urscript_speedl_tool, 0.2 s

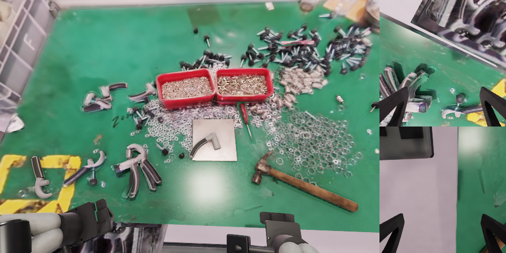R 165 520 -77, -1 100 -4, 8 4 100, 88. L -241 505 -33, 5 100 2, -92 6 -39, 83. Camera 654, -3 92 39, 100 3 0

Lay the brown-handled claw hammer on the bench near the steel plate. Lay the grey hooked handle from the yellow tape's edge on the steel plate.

speedl(in_tool([-0.048, 0.079, 0.008, 0.00, -0.02, 0.15]), a=5) # right
rq_move(21) # right
speedl(in_tool([-0.167, 0.072, 0.000, -0.01, 0.06, -1.63]), a=5) # left
rq_move(38) # left
